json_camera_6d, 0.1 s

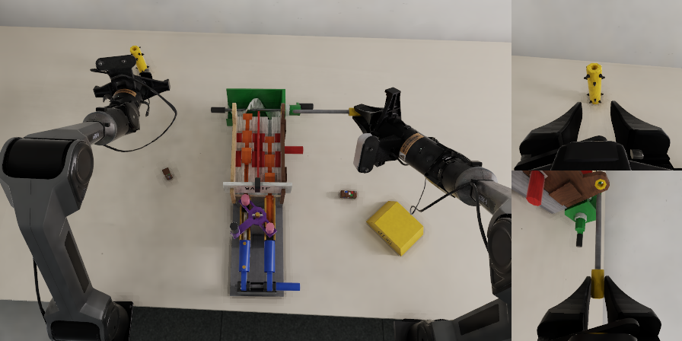R 211 -114 803, -49 -54 69, 0 -79 -62, 16. L -275 -222 927, -8 -58 81, 99 -10 3, 37. Camera 840, -1 -38 -93
{"right": {"position": [0.211, -0.114, 0.803], "rotation": [-0.873, 0.301, -0.383, -0.002, -0.788, -0.616], "gripper": 0.016}, "left": {"position": [-0.275, -0.222, 0.927], "rotation": [-0.062, -0.805, -0.590, 0.995, -0.098, 0.029], "gripper": 0.037}}

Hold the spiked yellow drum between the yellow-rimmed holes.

{"right": {"position": [0.211, -0.115, 0.803], "rotation": [-0.873, 0.303, -0.383, -0.003, -0.788, -0.616], "gripper": 0.000}, "left": {"position": [-0.278, -0.229, 0.926], "rotation": [-0.067, -0.789, -0.610, 0.994, -0.107, 0.030], "gripper": 0.038}}
